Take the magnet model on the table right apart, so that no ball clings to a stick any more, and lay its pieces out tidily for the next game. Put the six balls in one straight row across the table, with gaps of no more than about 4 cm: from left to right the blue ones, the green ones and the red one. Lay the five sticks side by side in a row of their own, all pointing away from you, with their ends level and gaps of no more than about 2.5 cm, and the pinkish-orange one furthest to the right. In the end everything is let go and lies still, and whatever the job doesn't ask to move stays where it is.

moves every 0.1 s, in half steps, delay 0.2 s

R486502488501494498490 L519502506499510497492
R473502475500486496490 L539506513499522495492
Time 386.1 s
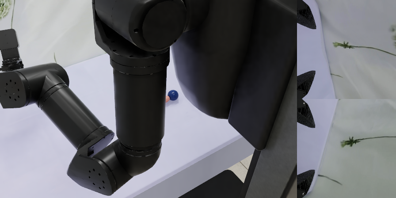C545 R547684546439558554567501575092e607644430 L406680458475557578595502530092e488644357

R437506441499464495482e554486526 L583514529493540496485e452484459
R410508419497446494486e567480548 L618522540489550499489e442480456
R394516398497432489482 L648526547486562501485
R383516390495428488487 L661526553485568503489
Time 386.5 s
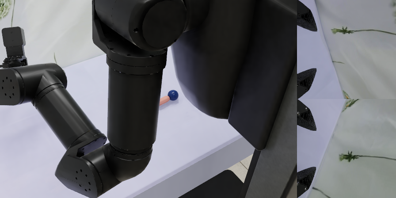C545 R538685539431559543553500585079e612642433 L417681463492559580599499511081e482643353

R381512391498426487482 L662526555485568505485
R379510394501426489487 L662526555487568506490
R380512395501426489482 L652524552488564505486
R381512393501428489487 L639522547490560506490
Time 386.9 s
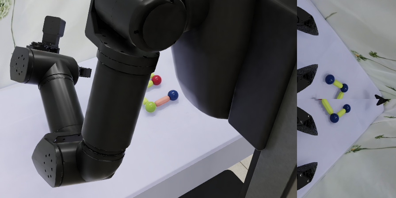C545 R515687516424565503505500600060e616639448 L448686473526567570594500466065e471640353

R389510404503432490482 L598514535494542506493
R393508409505436491487 L563510522495526504500
R423504438506454494491 L526506510496512502500
R449500460504472498500 L510500506
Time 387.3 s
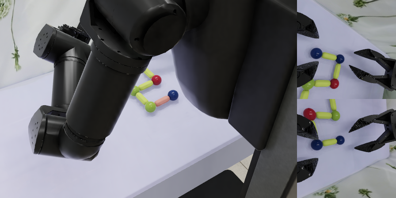C545 R493690495436570469456501590041e603636464 L472690481545572553576500435054e463638364

R482504487502488497500
R494502494
hold
hold
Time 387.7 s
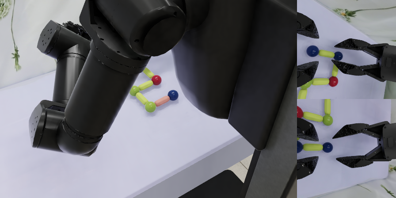C545 R484691488444572459441500581035e592634469 L475690482547572551574499433053e463638366

hold
R499514495 L504514500
R494526490 L508528502
R494544487 L511544501
R495554485500502500500 L510556499
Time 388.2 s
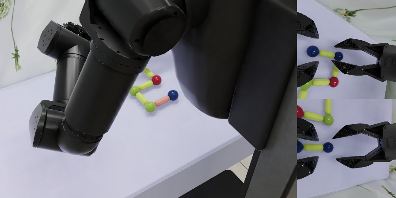C545 R484692488445573459441500581035e592634469 L475692482547572551574500433053e463638367

R500548488 L507546495
R500532491 L505532496
R499516497497500501482 L503516499500500500481
R500506500498500499482e503494511 L503508499500500500481
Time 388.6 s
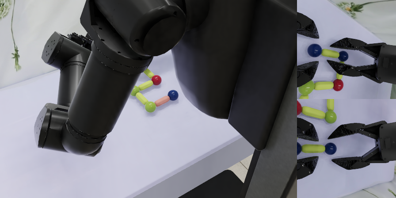C545 R483700486444573460441500581035e590635467 L476700482547573551574500432053e465639367

R499500502500500500478e506492513 L503502499500500500474
R500498504502500501486 L503500499500500500483
R500500500500500500492 L502496501500500500490
R500500500500500500492 L502490501500500500490
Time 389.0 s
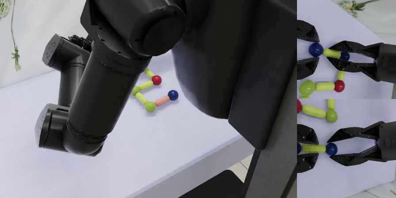C545 R483702486444572459441500581018e590634468 L476701482547573550574500432034e465639367

R500500500500500500492 L502466501501500498490
L502444501
L500440504
L496454502
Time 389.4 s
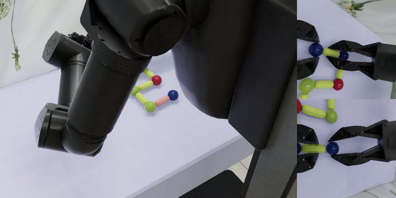C545 R483702485444572459441500581018e590634468 L477698482547573550574499432034e465639367

L496474502
Re507494508 L495490501
Re507494508 L496498500
L496498500
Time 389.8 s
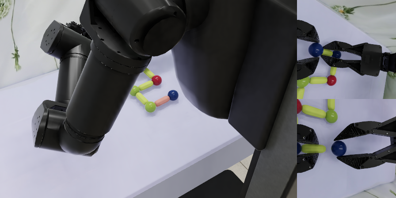C545 R483702485444572459441500581017e590634469 L477691482547572550573499432034e464638367

L496498500
L496498500
L496498500
hold
hold
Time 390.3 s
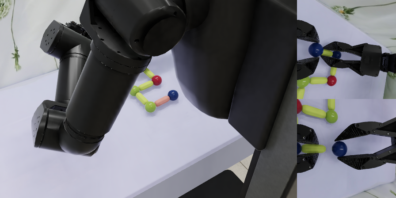C545 R483702485444572459441500581017e591633470 L477690482547572551573499432034e464638366

hold
L507502483
L516502468500498500490
L538504430500496500490
L556502398500496500490
L569504371501496498490
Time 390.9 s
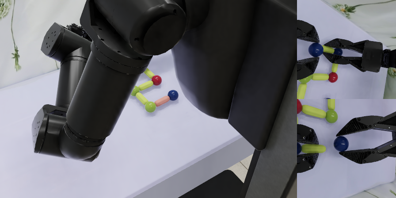C545 R483702485444572459441500581017e591633470 L478690478546572551574500433034e465638361

L574502362501494498490
L577502357499494497490
L577500357499494497490
L569510367
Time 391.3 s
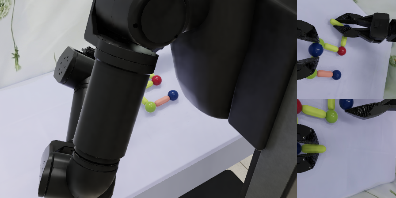C545 R483702485444572459441500581017e591633470 L491690454544571554577501436034e474634336

L566518376498496499490
L544530415
L530536443
L509540475
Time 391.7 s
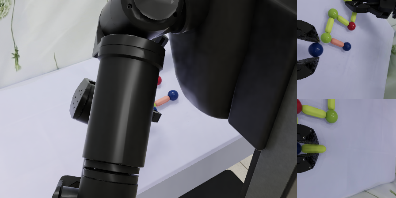C545 R483702485444572459441500581017e591633470 L504692430543571556579501439034e483621313

L504542489
L503532499
L503522502
L503510502501498498522
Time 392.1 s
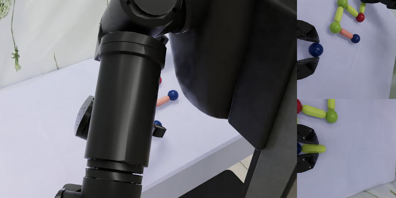C545 R483702485444572459441500581017e591633470 L506699425543572555579500439034e485618310

L503504502501498498522
L503500502501500498518
L504500500501500498507
hold
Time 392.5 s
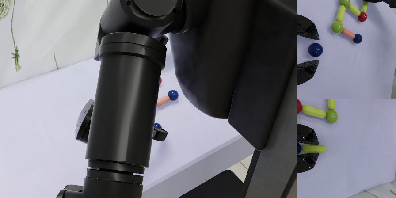C545 R483702485444572459441500581017e591633470 L506701425543571556579500439050e486619311

hold
hold
R500498500500500500514 L502478501
R500498500500500500513 L500456500
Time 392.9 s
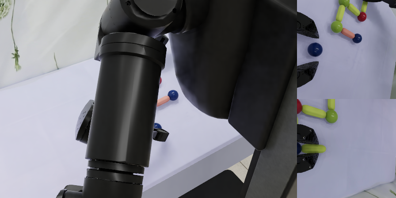C545 R483702485444572459441500581017e591633470 L506701425543571556579500439054e486619311

R500476500500500500511 L498444508
R500456500 L496444511500502500500
R501444498502502501500 L481464549500508500495
R504446498500506500500 L465486586501512503495
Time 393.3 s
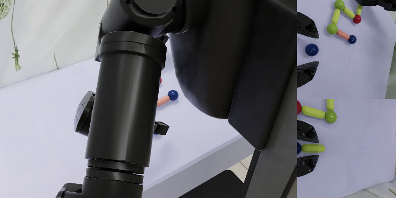C545 R483699486444573460442500581029e592633470 L506694426543571556579499439054e485619311

R513470494501528498500 L447494633502518504491
R518492492502548497500 L442496654501522503493
R530504480500566496500 L431492670502522504490
R531500481500580496500 L435492670503522502493
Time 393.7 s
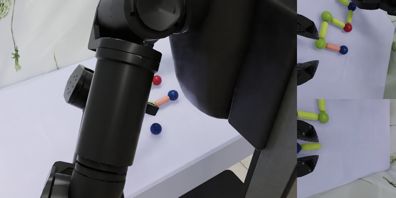C545 R484690487440574470455499589029e596635466 L499691443549572550573498431048e476629328

R530498471498584496500 L439494659502522501491
R529498473495586497500 L445496646501520503493
R530498476495588497500 L459496603501514503500
R531500474493588496500 L476496567500508500500
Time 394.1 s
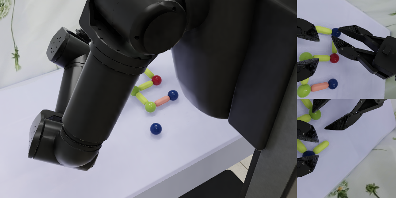C545 R491691487437577510512498599029e599643444 L487691474555572542561499421038e463637361

R529504473490580497505e493498452 L492500530
R544502491492588493505 L500500512
R544498488492582493500 L504500500
R548500484491576492500 L504500500
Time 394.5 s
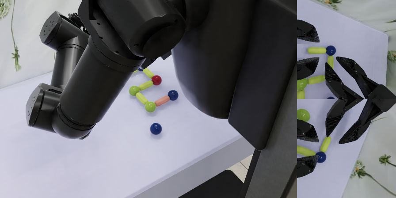C545 R493691485448578535555499584031e592645424 L481690486557572540558500418034e459635376

R549504482489560491500 L504500500
R540508482488540493500 L504500500
R524510486491520495500 L504500500
R507506492497506498500 L504500500
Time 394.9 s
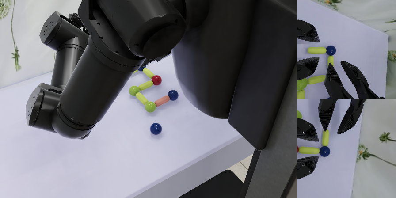C545 R498690485462579548578500562034e593645423 L481691486557572539557500418034e459635376

R500504496
R499502495
R499502495
R498502496
